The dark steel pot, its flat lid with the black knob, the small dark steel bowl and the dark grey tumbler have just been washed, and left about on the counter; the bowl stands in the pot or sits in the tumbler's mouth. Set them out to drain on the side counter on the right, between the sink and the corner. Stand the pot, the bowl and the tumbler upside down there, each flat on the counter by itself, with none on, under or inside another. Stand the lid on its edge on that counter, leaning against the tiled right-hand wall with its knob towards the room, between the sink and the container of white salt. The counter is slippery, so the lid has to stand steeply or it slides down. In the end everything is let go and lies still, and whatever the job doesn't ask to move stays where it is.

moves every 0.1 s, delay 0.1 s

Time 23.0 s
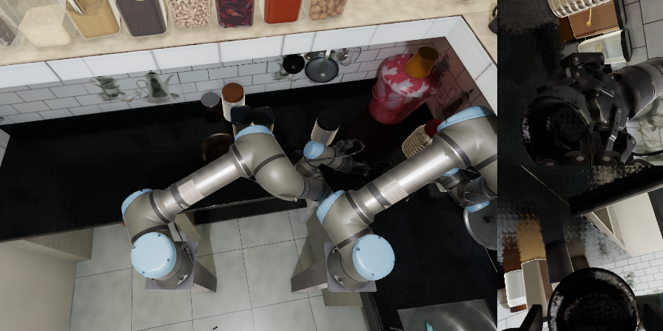C563 R635781381407534511481479404087 L638770380590542489539411476004

R502500501500500500460
R501500500500500499460
R501500501500500499460
R501500500500500499460
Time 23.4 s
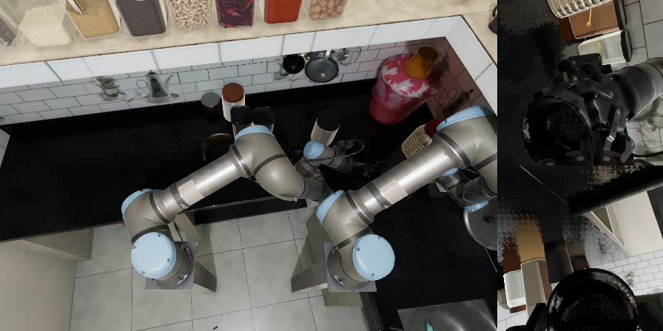C563 R635781381407534511481478404082 L638770380590542489539411476004

hold
hold
L500500500500500500521
L499499500500500500521
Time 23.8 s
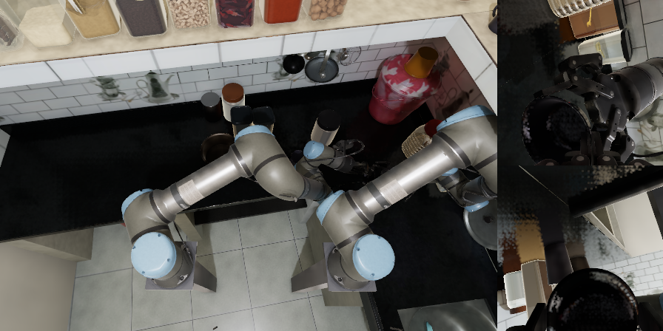C563 R635781381407535511481478404082 L638770380590542489539411476004

L499499500500500500521
L498499501501500500508
R507504499 L489492503
R515507498 L479488504
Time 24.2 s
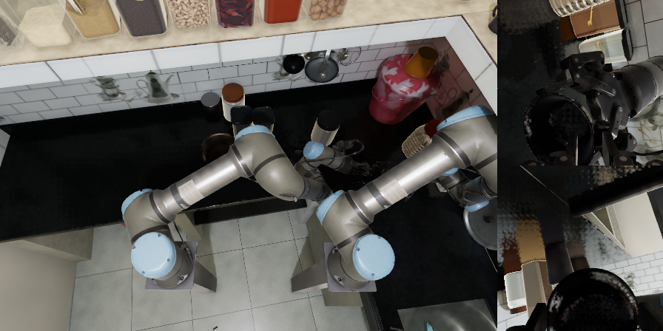C563 R636781382407535511481479404082 L636770380590542489539411476025

R526514496490501496490 L476489508500499503500
R531517494481502493490 L479493510500499506500
R539521493466506485490 L481502515500498514500
R544521493458510479490 L480507518500498518500
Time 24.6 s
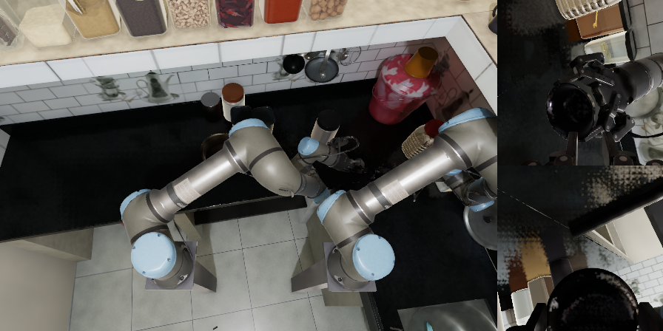C563 R646785380410543507477465409082 L629768382587547489544413476025

R547522493452516474490 L475513521502498525506
R548521493454520472490 L469515522503499527506
R548522492457525471490 L461513521506502530507
R548521491459528470490 L457511521507504531500
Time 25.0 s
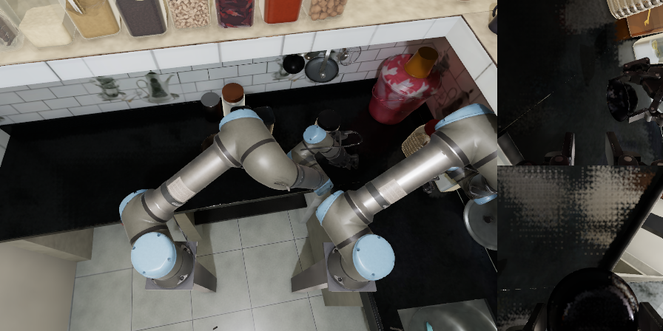C563 R663793378428569491445435448081 L619773389569572492569432475031

R549520490463532468490 L447508521510507533500
R549517489466533467490 L441506523511508534500
R549514488471534466490 L434501523510510533500
R548511488474534466490 L431499523509511532500
